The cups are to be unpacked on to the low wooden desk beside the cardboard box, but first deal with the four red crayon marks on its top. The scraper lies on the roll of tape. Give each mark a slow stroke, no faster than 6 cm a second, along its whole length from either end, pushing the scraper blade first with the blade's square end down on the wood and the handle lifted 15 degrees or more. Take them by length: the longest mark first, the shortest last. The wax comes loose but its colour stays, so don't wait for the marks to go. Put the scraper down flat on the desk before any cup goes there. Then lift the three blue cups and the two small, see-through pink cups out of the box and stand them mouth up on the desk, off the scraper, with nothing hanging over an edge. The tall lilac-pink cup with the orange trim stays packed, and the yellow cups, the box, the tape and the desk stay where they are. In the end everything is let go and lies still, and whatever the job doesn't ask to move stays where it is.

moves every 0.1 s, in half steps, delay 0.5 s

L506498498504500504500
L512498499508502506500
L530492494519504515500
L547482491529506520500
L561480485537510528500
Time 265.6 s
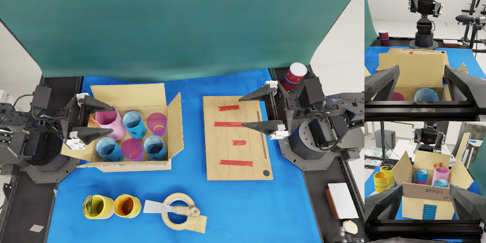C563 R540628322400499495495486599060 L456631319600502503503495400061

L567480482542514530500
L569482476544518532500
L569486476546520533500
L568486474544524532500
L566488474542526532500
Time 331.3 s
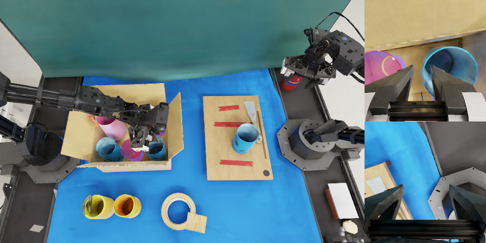C563 R600661367503600509595500469059 L481680325541591495490499401022

L498502496
L500484496
L500468498
L500434496
L508400498
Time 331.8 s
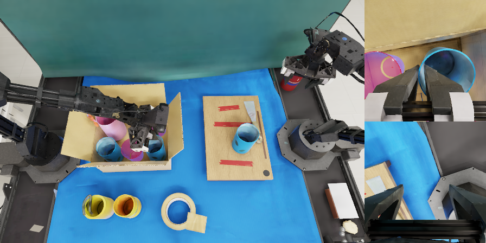C563 R600661367503600509595500469059 L481680325542591494488499401005

L510372501500500492497
L510360503500500494497
L508366502500498494497
L506376502500498494497
L506404502500498494497
L506428502
L506452502
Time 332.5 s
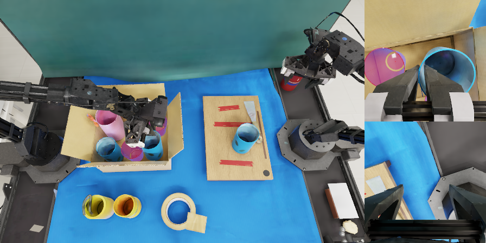C563 R600661367503600509595500469059 L480663324539592493487498401004

L504468502
L504476502500500494497
L504476502500500494497
L504476504500500494497
L504474504500498494497
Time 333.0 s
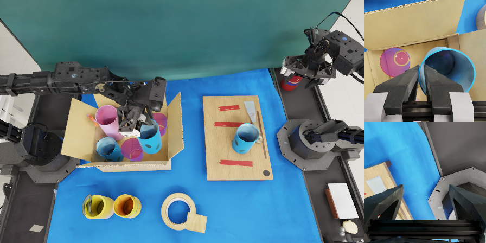C563 R600661367503600509595500469059 L480648324539592493488498401004

L504484502
L504490502
L502496502
hold
hold
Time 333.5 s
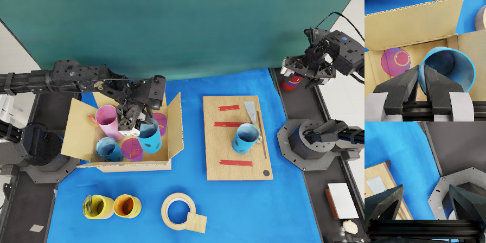C563 R600661367503600509595500469059 L480647324540591493487498401004

hold
L504488500
L510478499
L522450497
L532432492500498500497
L549418489500496502497
L563412481
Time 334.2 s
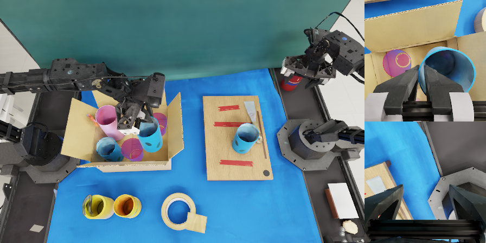C563 R600661367503600509595500469059 L481645324542591493488498401004

L585430477500498504497
L602454474
L618490470502498504497
L624512469
L618546470
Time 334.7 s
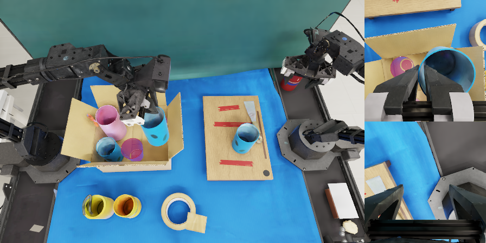C563 R600661367503600509595500469059 L487629324544590494491498400004

L608570474
L593596477
L585610477
L579614476
L575610476
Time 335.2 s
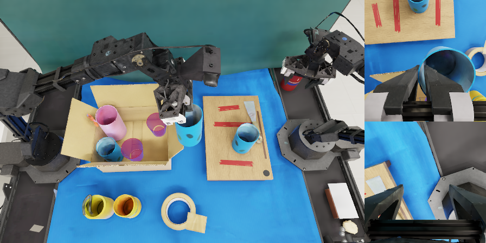C563 R600661367503600509595500469059 L511622319543590496493498400004

L559598481
L543588486
L525566491
L513558491
L502546492
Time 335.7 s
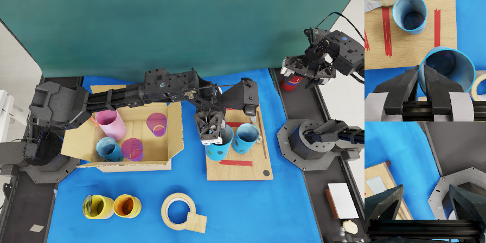C563 R600661367503600509595500469059 L533646315542591496493498400004

L498534494
L496524494
L494514494
L494508494
L496506494
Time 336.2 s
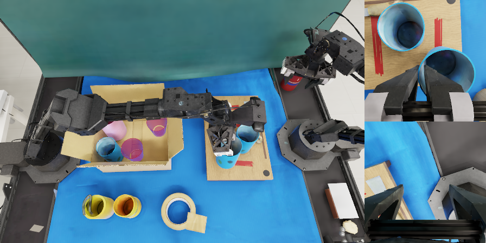C563 R600661367503600509595500469059 L539658314543590496493499400004

L496506494
L496504492
L494506494
L496502494
L498498496
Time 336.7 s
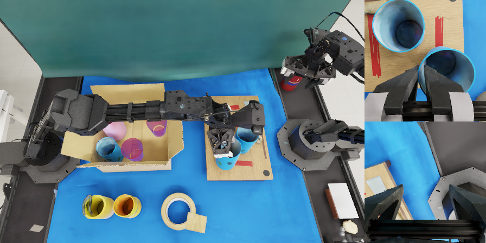C563 R600661367503600509595500469059 L540662314543590496493499400004

L500494500
L500494502
L500494502
L500496502
L500494502
L500494502
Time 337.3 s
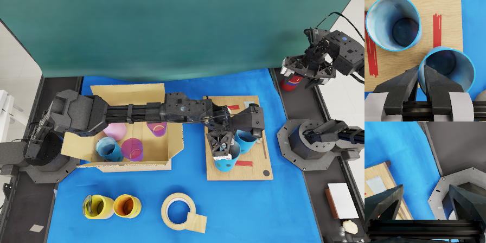C563 R600661367503600509595500469059 L539663313541591496492499400004

L500494502
L500494502
L500502502
L500508500
L500508500
hold
hold
L500496500
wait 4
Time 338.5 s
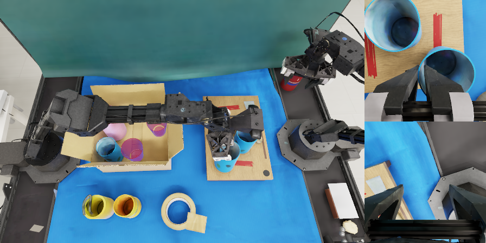C563 R600661367503600509595500469059 L539665313542591496492499400004

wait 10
L500498500500498500519
L500500500500498500519
L500500500500498500513
hold
hold
hold
hold
L492484502502484496500
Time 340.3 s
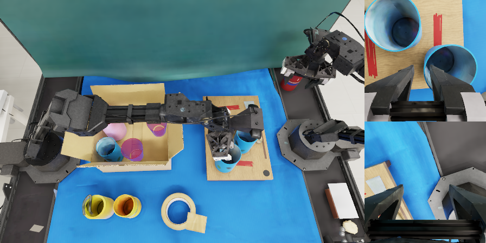C563 R600661367503600509595500469059 L539664313542591496493499400021

L488464501504466492500
L474446501507450490500
L464436500509442488500
L437448519508460492500
L416464539506480496500
L401478561504490500500
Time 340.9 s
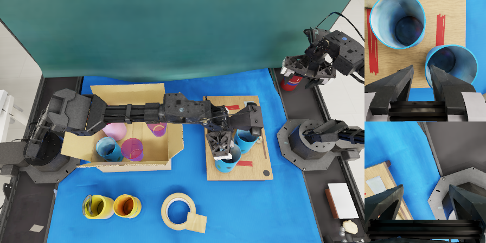C563 R600661367503600509595500469059 L538663314543590500501499400022

L394488572504492500500
L392496578504478498500
L396506570504468498500
L399518561506450496500
L401526559508438494500
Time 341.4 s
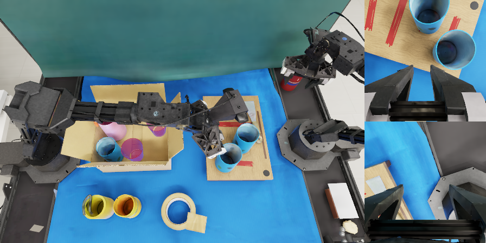C563 R600661367503600509595500469059 L524649318547587516531501405022

L407530553512434493500
L409532547512434495500
L414536541512438499500
L417540544512440499500
L424558542512452503500
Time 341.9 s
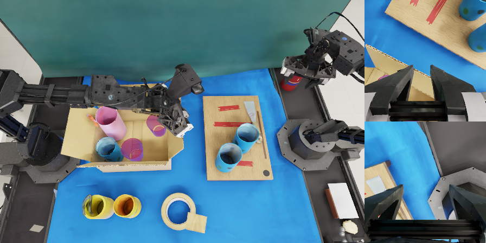C563 R600661367503600509595500469059 L500646333545583533560499420022

L432568536510462503500
L444584529508476506500
L450594527506486508500
L465586522506496508500
L473572521504498508500
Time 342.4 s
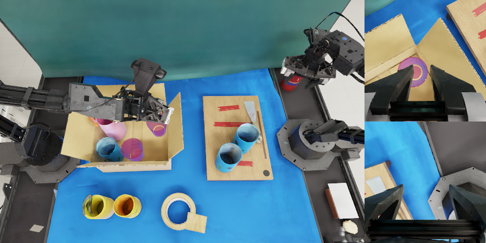C563 R600661367503600509595500469059 L482649342531578554590495456022

L485548515504500508500
L489532511503500510500
L492524508503500510500
L492524508503500510500
L494522508503500510500
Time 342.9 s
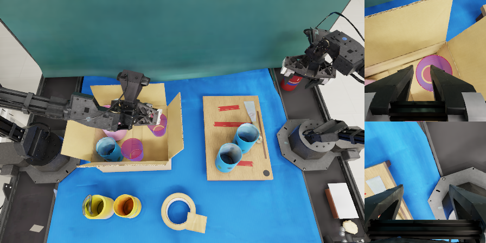C563 R600661367503600509595500469059 L472663346524576560595493470022

L494522508503498510500
L496520508502500508505
L496516504502500506500
L498510504
L500506500
hold
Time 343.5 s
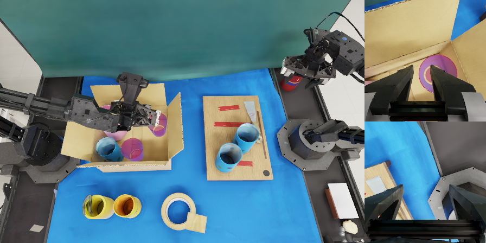C563 R600661367503600509595500469059 L471666347524576561595495469022

hold
hold
hold
L500514500
L502526500
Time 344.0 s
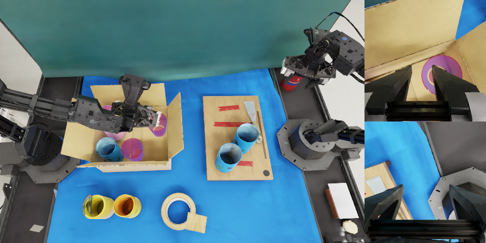C563 R600661367503600509595500469059 L470668348522576561595497469026

L502546498
L504558496
L502566496
L500564496
L500554496
L498542496
L500528496
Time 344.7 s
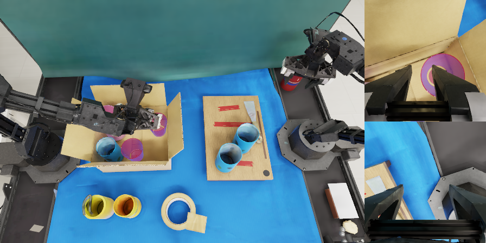C563 R600661367503600509595500469059 L471673348521576561595497470026

L498520496
L498510498
L498504498
L498502496500500502474
L498500496500500502474
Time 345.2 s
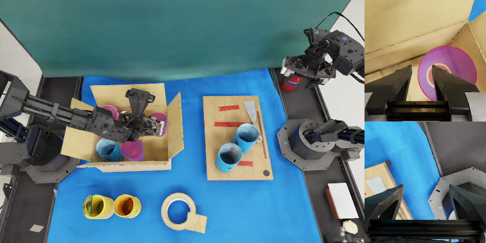C563 R600661367503600509595500469059 L471685348522576561595497470026

L498500496500500502487
L498500496
L498500498
L496502498
L494486498
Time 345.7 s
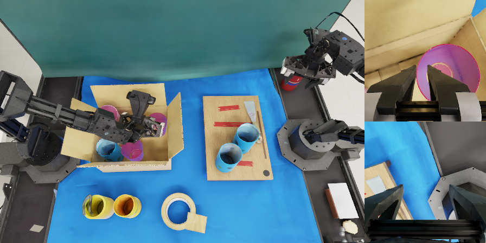C563 R600661367503600509595500469059 L471687348522576561595497470004

L494468498
L488438497
L492408496
L500378496499500490497
L504364496499500490497
L508370496499498490497
L508378498500498492497
